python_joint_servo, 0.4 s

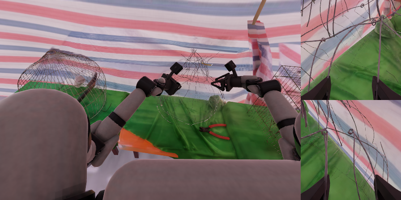R joints -9 41 9 -95 15 23 -56, 632 -314 303, 65 57 -50, 69 -72 6, 47. L joints -14 17 -32 -114 7 44 -21, 579 -80 322, 55 -69 -47, -81 -58 -9, 44. Torso joints 360. Base. Camera 64 62 735, 69 0 -72, 0 -100 1
right.servo_j([-0.156, 0.711, 0.148, -1.654, 0.258, 0.396, -0.973])
right.gripper.move(0.047)
left.servo_j([-0.247, 0.291, -0.561, -1.988, 0.129, 0.776, -0.369])
left.gripper.move(0.044)
torso.move(0.360)
base.move(0.000, 0.000, 0.000)

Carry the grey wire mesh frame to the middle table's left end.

right.servo_j([-0.160, 0.722, 0.159, -1.679, 0.268, 0.425, -0.976])
right.gripper.move(0.040)
left.servo_j([-0.257, 0.287, -0.557, -2.011, 0.135, 0.808, -0.368])
left.gripper.move(0.036)
